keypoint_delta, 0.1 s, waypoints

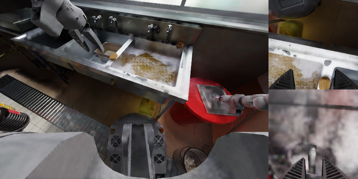R 775 695 349, 22 84 50, -98 19 11, 32. L -205 239 404, 19 95 25, -96 12 25, 79. Base. Head 0 57. Camera 449, 0 84 55, 100 0 0

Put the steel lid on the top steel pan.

R501501501506499500497500503 L500500500495501501504500499 B500500500
